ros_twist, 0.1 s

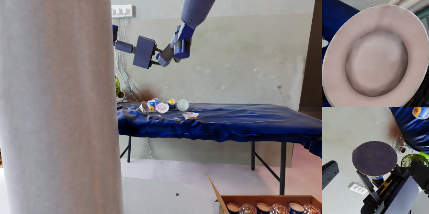R 485 -74 302, 92 32 -22, -37 58 -72, 82. L 531 -40 300, 24 -93 -27, -36 -35 87, 59. Camera -411 -202 217, 97 18 -18, 18 -98 0

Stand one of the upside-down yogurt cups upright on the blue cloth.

right_twist: {linear: {x: 0.041, y: 0.009, z: -0.012}, angular: {x: -0.01, y: 0.03, z: 0.03}}
right_gripper: {position: 0.082}
left_twist: {linear: {x: 0.000, y: 0.000, z: 0.000}, angular: {x: 0.00, y: 0.00, z: 0.00}}
left_gripper: {position: 0.056}
